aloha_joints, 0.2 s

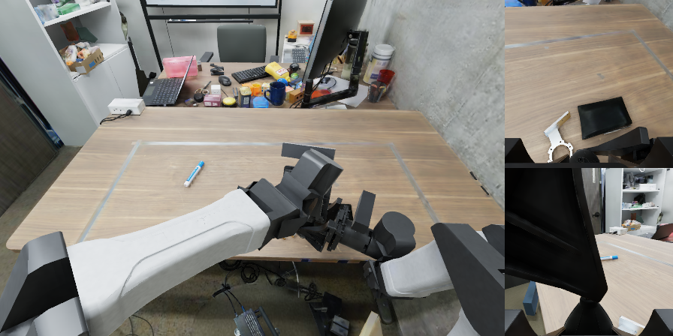R joints -1 105 24 80 -63 4, 338 -103 101, 47 88 0, 88 -47 -7, 40. L joints -51 103 84 -20 -19 -25, 342 -105 178, 72 -36 -59, -35 -93 14, 45. Camera 27 13 633, 69 2 -72, 2 -100 0
[-0.883, 1.790, 1.468, -0.355, -0.328, -0.431, 0.61, -0.021, 1.838, 0.427, 1.402, -1.106, 0.062, 0.54]

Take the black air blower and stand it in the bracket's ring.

[-0.870, 1.832, 1.493, -0.356, -0.331, -0.435, 0.62, -0.021, 1.838, 0.427, 1.402, -1.106, 0.062, 0.20]
